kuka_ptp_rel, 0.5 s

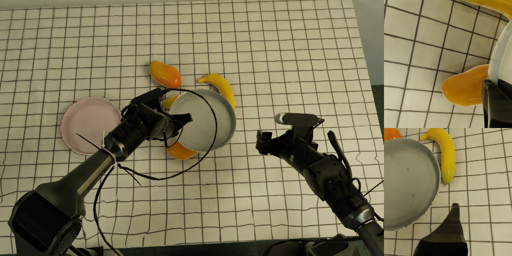R joints 22 61 -40 -4 31 31, 278 -190 177, 61 19 -77, 1 -97 -23, 69. L joints -39 98 -73 1 49 -53, 323 65 120, 25 -20 -95, 25 -93 26, 3. Camera 23 19 972, 33 -1 -94, -3 -100 0

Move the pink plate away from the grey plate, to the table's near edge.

R: PTP_REL {A1 11.34, A2 27.32, A3 -28.58, A4 -2.57, A5 5.99, A6 9.74}
R: GRIP(49.0)
L: PTP_REL {A1 23.14, A2 -11.60, A3 13.76, A4 -8.14, A5 1.59, A6 27.73}
L: GRIP(0.0)
